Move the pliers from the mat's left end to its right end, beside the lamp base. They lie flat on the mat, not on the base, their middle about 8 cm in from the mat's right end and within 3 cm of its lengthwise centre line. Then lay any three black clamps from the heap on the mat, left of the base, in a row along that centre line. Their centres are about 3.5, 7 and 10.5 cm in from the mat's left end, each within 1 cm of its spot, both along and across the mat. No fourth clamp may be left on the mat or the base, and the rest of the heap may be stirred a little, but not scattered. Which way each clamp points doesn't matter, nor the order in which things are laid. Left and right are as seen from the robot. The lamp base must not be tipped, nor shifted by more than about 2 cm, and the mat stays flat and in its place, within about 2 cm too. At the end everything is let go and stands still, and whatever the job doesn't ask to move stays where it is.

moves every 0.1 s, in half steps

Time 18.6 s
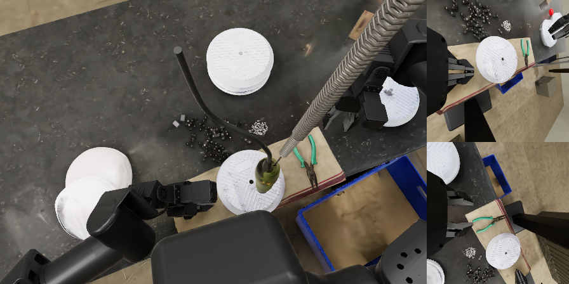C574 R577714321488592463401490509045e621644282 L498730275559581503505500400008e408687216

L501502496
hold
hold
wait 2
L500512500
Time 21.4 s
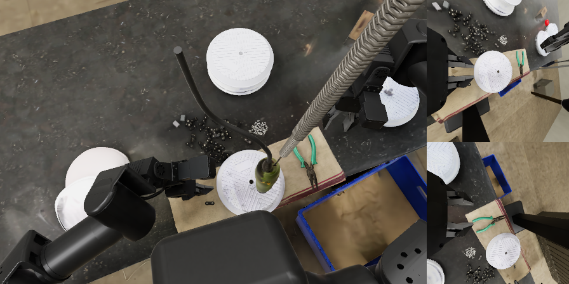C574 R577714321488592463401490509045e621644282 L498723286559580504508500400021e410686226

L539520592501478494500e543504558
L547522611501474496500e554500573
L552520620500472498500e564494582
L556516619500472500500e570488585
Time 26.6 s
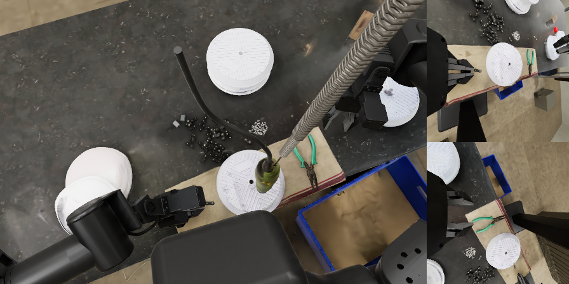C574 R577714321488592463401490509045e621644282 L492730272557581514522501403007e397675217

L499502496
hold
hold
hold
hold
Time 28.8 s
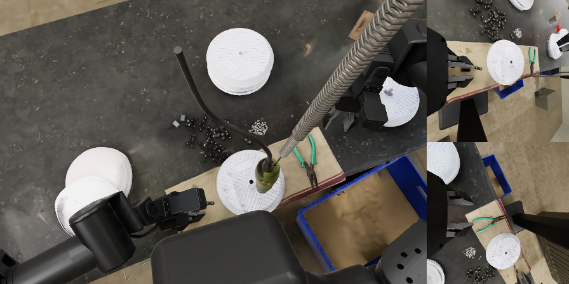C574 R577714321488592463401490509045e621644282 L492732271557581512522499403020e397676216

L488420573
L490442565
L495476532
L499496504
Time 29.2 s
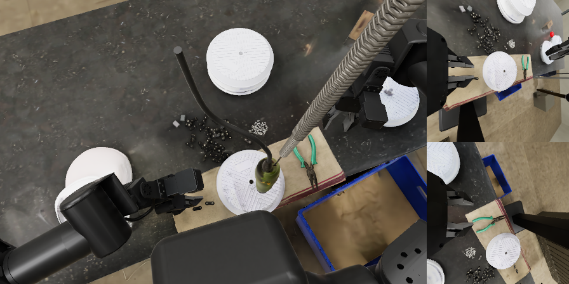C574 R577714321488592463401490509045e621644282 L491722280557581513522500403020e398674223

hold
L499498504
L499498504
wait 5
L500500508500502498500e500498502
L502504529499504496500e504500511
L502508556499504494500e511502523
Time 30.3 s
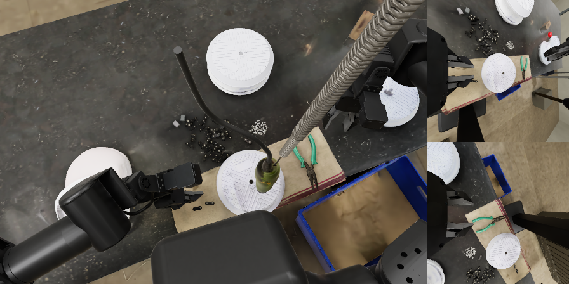C574 R577714321488592463401490509045e621644282 L491722284559580512520499402020e398674225

L502512576501506494500e517504534
L497516589503510495500e521504544
L490520594503514497500e526502549
L482524590502516500500e528498551
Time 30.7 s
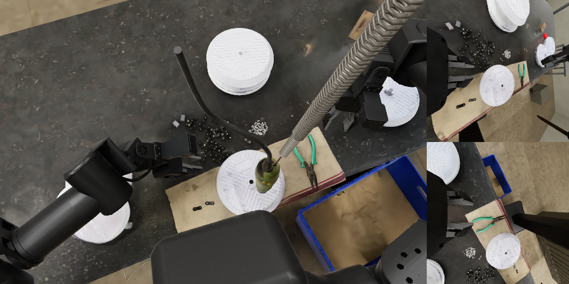C574 R577714321488592463401490509045e621644282 L491724299563577508513500401020e402675232

L476524581501518504500e529496553
L471524567500518508500e528494549
L470522555498516508500e524492542
L475518538498514508500e519494533
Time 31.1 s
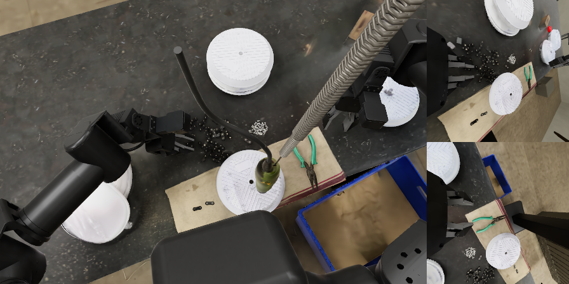C574 R577714321488592463401490509045e621644282 L485729313560580499499500400020e407674241

L483512523499508506500e512496519
L496506507e506498510
hold
hold
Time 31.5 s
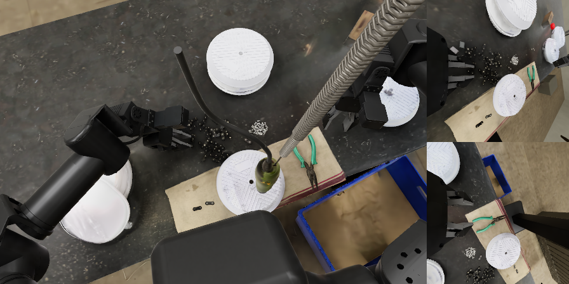C574 R577714321488592463401490509045e621644282 L483730315559581498497499400020e409673244

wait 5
L504510499
L510520500
L509530498
L505534497
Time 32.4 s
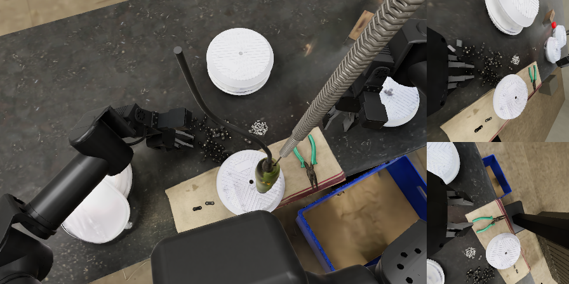C574 R577714321488592463401490509045e621644282 L485733316559581498496500400020e410674244

L499524496
L499512496500500500479
L500504498500500500479
L498502498500500500488
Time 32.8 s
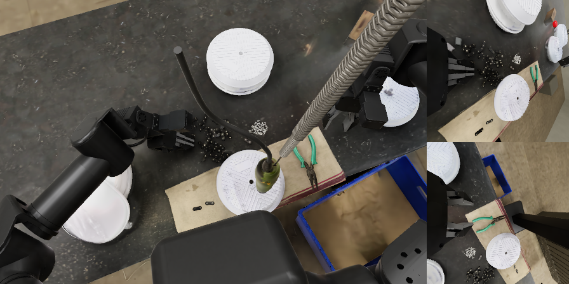C574 R577714321488592463401490509045e621644282 L485735316559581498496500400007e411675244

L498504498500500500493
L498504498500500500493
L497504497500500502493
L497484497
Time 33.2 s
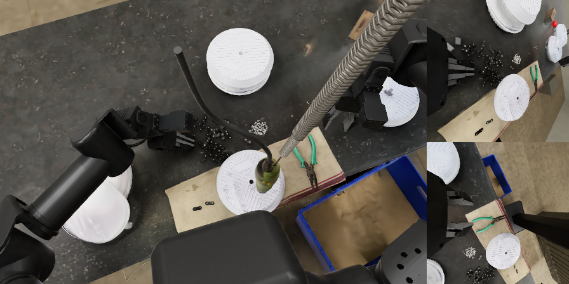C574 R577714321488592463401490509045e621644282 L485735315559581498496501400007e411675244

L497464497
L499434469
L498414442
L499442457
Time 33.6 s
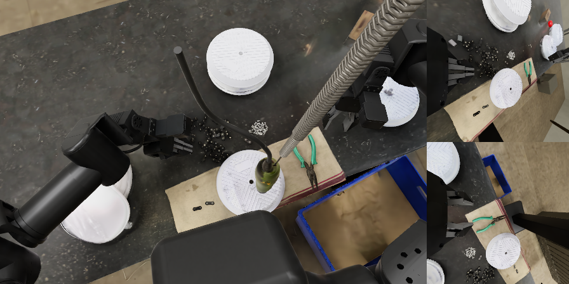C574 R577714321488592463401490509045e621644282 L484724308558581498496500400007e405672240

L499480485
hold
hold
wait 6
L498506481500504500494e492498490
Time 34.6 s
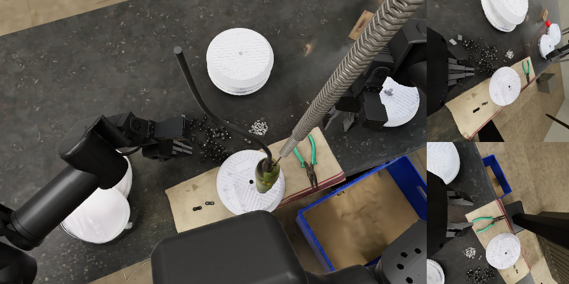C574 R577714321488592463401490509045e621644282 L484723307558581498496500400007e403671238

L491524428502516502494e469490465
L485544362501528504494e447478433
L485548317497534503494e439470415
L491534316494532499494e446466419
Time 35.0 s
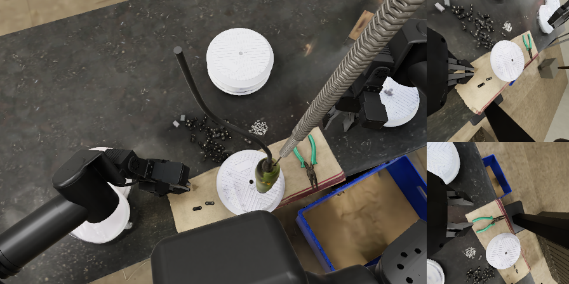C574 R577714321488592463401490509045e621644282 L483728285557582490479502402007e395668228

L496516366495522497494e464474441
L497508438496508499494e485488474
L498504483
hold
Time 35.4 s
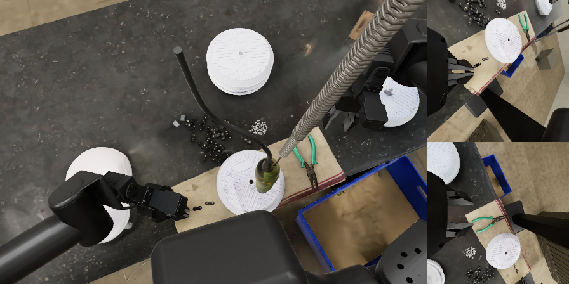C574 R577714321488592463401490509045e621644282 L482730268557581483471500404007e391664221

hold
hold
hold
hold
hold
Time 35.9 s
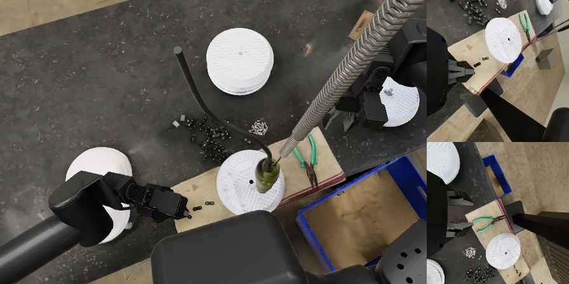C574 R577714321488592463401490509045e621644282 L482730268556581482471500404000e391664221

hold
hold
L501512504
L501522506
L503530507
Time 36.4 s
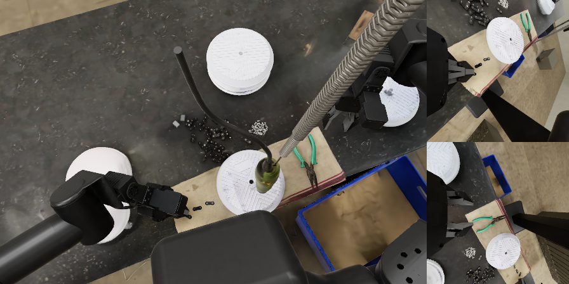C574 R577714321488592463401490509045e621644282 L482733269556581483471500404000e391665221

L503522503
L502510500500500500522
L502502498500500500522
L502502498500502500517
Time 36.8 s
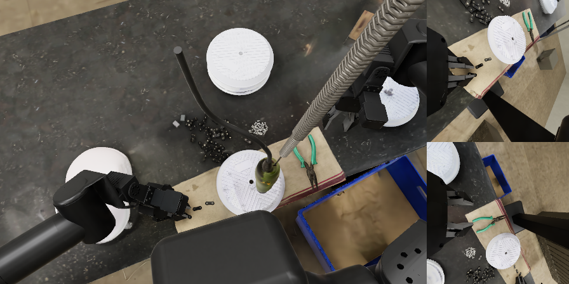C574 R577714321488592463401490509045e621644282 L482735269556581483471500404016e392666222

L500502498500502500505
hold
hold
hold
L500480500
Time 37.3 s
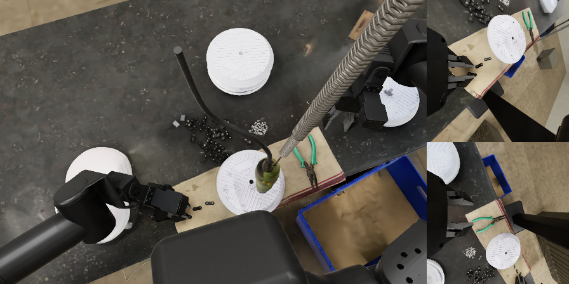C574 R577714321488592463401490509045e621644282 L482735269556581483470500405021e392666222

L500460500
L480432526502500500515
L458418550502498500515
L446412568504498501524
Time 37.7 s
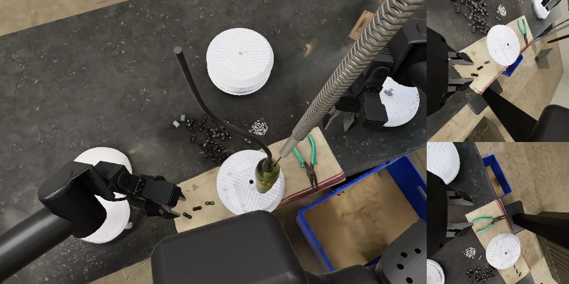C574 R577714321488592463401490509045e621644282 L478722273556580480470498405036e389661223

L444412568506498501517
L465444546506498501510
L485478523
L497496503
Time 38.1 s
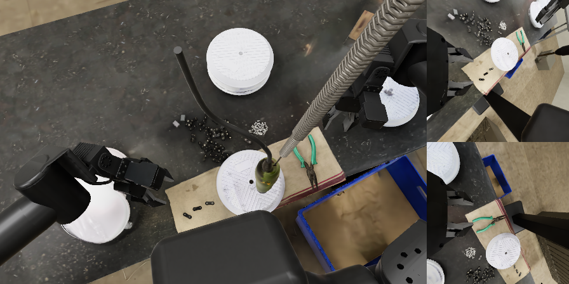C574 R577714321488592463401490509045e621644282 L473713280556581482470500405049e388657224

L499496504
L500496502
L500496502
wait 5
L522542476e506518493
L564610424e518550481
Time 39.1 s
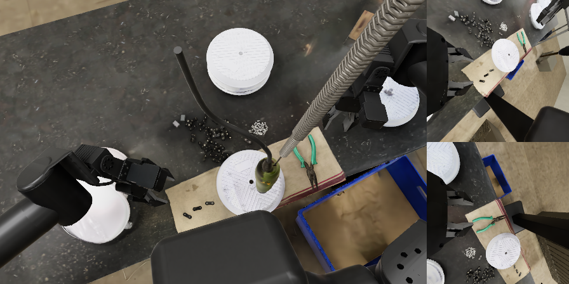C574 R577714321488592463401490509045e621644282 L475718279555582486472503404049e388658223

L581624391e524562475
L555568416491504496500e516538483
L519520469
L503504495
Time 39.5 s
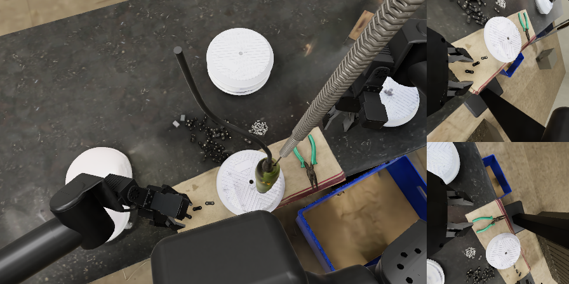C574 R577714321488592463401490509045e621644282 L483730267556581483471500404049e391665220

L503504497
L503502497
L503502497
L503502497
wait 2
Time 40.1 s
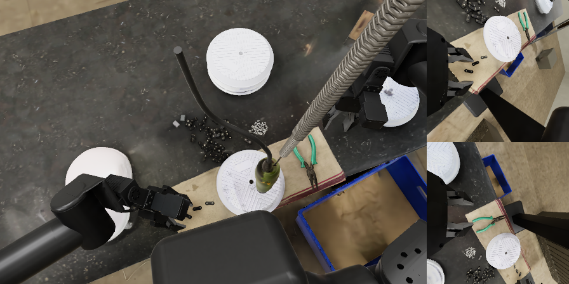C574 R577714321488592463401490509045e621644282 L483730266556581482470500404049e391665220

hold
hold
L504506499500500500485
L506510499500500500485
L509510498500500500474
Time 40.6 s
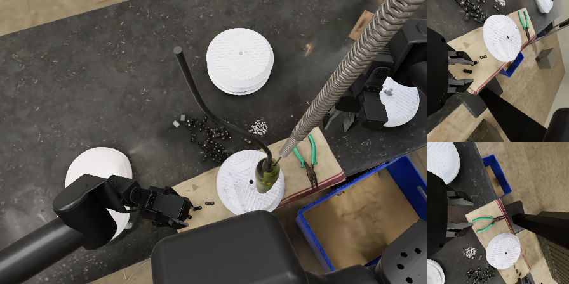C574 R577714321488592463401490509045e621644282 L484732266556581482470500404034e391666220

L509510498500500500482
L505518497500500500489
L500526498
L498518500500500502480
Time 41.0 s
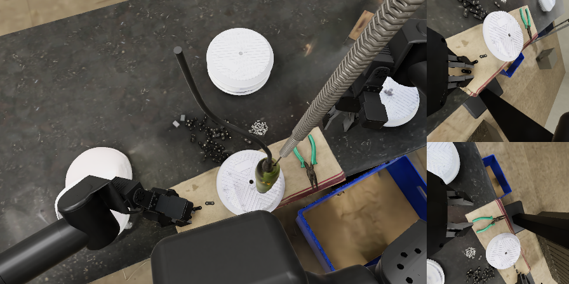C574 R577714321488592463401490509045e621644282 L485735266557581483470500404020e392667221

L500506500500500502480
L500502502500500500489
L498500502500500500493
L498502502500500500493
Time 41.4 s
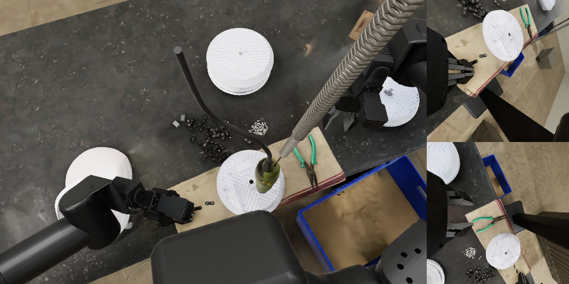C574 R577714321488592463401490509045e621644282 L485735266557581482470500405007e393668221

L498502500500500502493
L495496505
L492490508
L492496510
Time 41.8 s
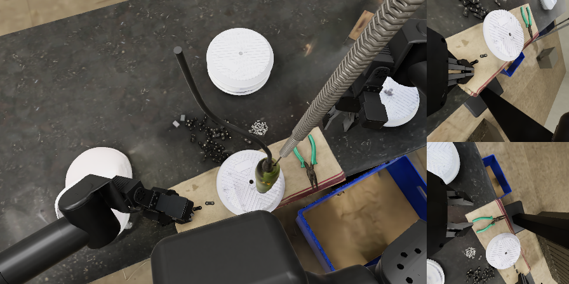C574 R577714321488592463401490509045e621644282 L485735266556581482470499405007e392667221

L494502511
L496502507502500498514
L499500506502500498513
L497500503500498500511
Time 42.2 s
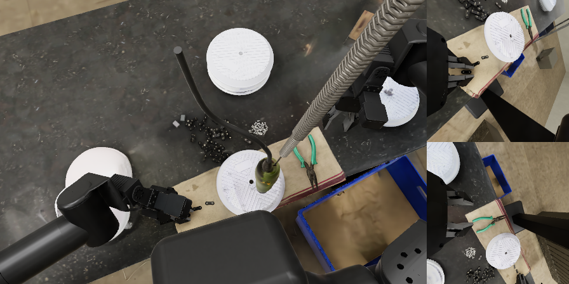C574 R577714321488592463401490509045e621644282 L484735267556581482470500405017e392667221

hold
hold
hold
hold
L500478500
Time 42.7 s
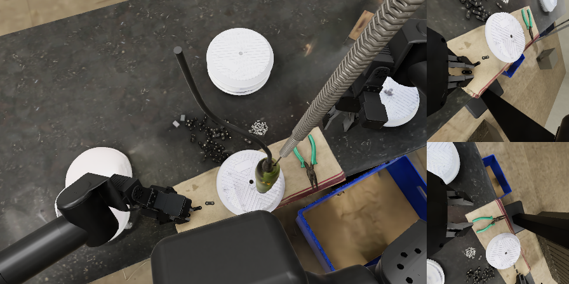C574 R577714321488592463401490509045e621644282 L484735267556581482471499404019e392667221

L500458500
L488432528502502500514
L472418553502502500514
L462410572504500499524
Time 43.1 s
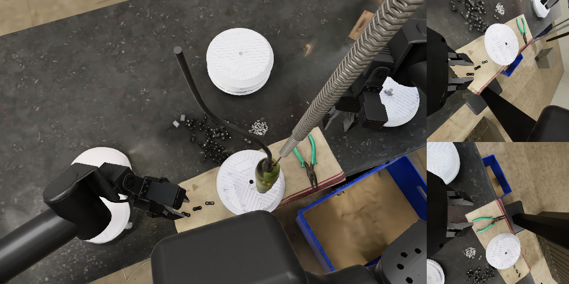C574 R577714321488592463401490509045e621644282 L482724271556580480470498405030e391664223

L461412573504498501517
L475446548504498501511
L493478523
L502496502
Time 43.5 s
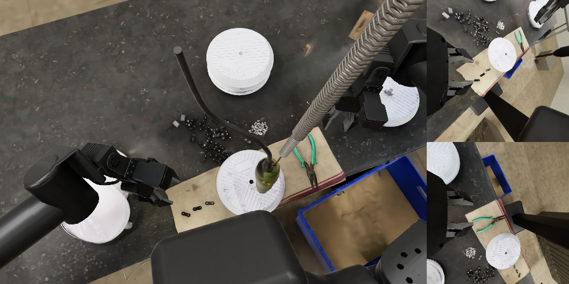C574 R577714321488592463401490509045e621644282 L477714279556581482471499404047e390659226

hold
hold
hold
hold
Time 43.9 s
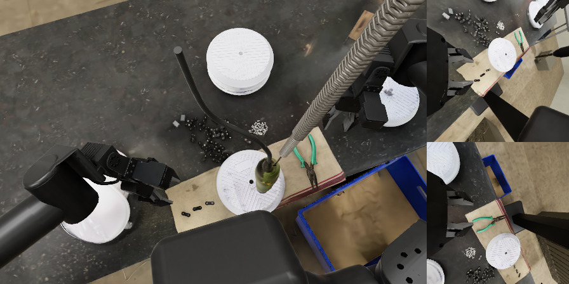C574 R577714321488592463401490509045e621644282 L477713280556581482471499404047e390659226

hold
hold
hold
hold
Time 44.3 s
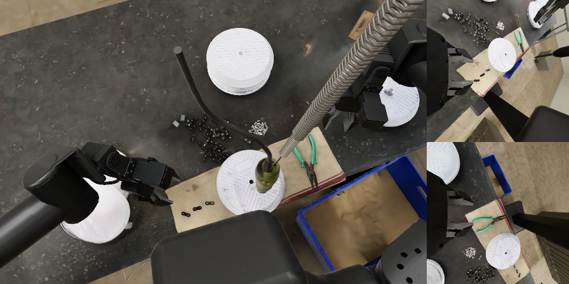C574 R577714321488592463401490509045e621644282 L477713280556581482470500404047e390659226

hold
hold
hold
hold
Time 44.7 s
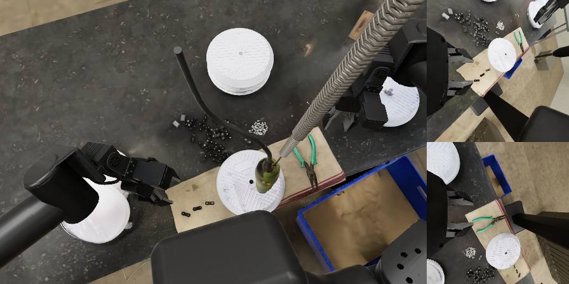C574 R577714321488592463401490509045e621644282 L477713280556581482470500404047e390659226

done
